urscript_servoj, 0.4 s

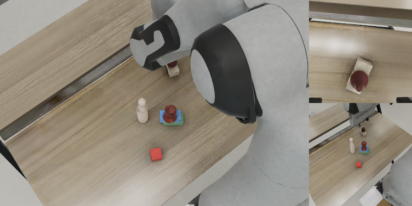R joints -16 12 -1 -145 -4 152 27, 421 -127 113, -9 -1 -100, 9 -100 0, 73. Camera 65 205 1067, 26 -20 -95, -61 -80 0
servoj([-0.2750, 0.2175, -0.0164, -2.5348, -0.0776, 2.6610, 0.4762])
rq_move(17)

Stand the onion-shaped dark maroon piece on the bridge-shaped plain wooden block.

servoj([-0.2757, 0.1340, -0.0122, -2.5338, -0.0624, 2.5676, 0.4628])
rq_move(0)
